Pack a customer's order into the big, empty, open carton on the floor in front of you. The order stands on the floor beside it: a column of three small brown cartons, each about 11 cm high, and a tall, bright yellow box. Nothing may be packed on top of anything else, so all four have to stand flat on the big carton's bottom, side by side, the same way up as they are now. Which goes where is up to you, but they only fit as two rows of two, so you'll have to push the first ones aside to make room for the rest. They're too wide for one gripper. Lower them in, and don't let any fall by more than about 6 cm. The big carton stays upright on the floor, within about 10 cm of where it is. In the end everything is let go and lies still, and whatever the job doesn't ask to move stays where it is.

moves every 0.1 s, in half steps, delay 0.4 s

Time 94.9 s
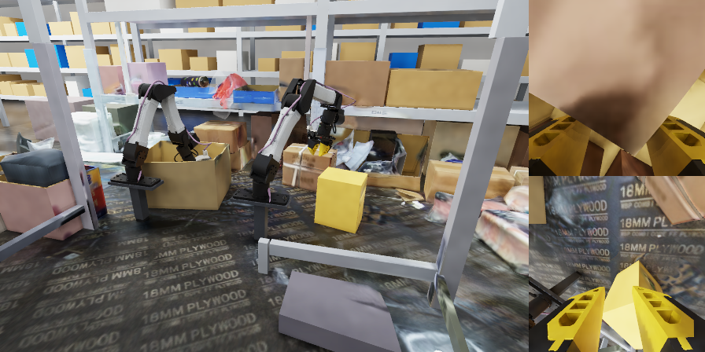C522 R558601560476597492590526535035 L416645596535592516545498411060

R497484505 L504488507
R497484505 L504488507
R497484505 L504488507
R497484505 L504488507
R497484505 L504488507
R497486505 L504488507
R495488503 L502490508
R494490502 L502494508
R494492502 L502498506
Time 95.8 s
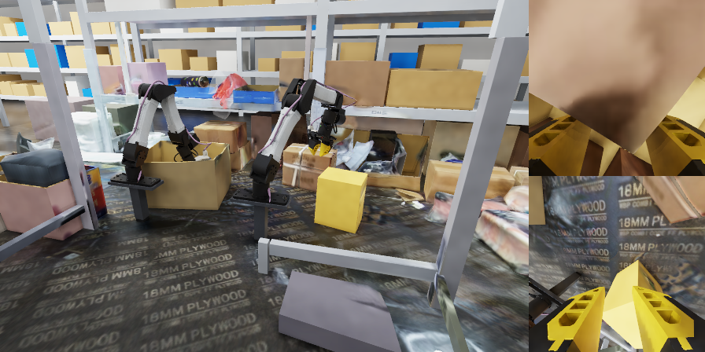C522 R559601560476597492590525535035 L416645596535593515545497411060

R498492501 L501498504
R500492500
R500496500
hold
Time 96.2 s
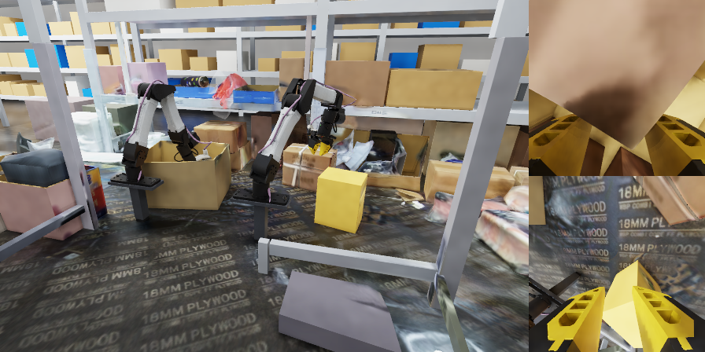C522 R559600560476597492590525536035 L416644596535592516545499411060

hold
hold
hold
R531502492502508493500 L494494491492504500500
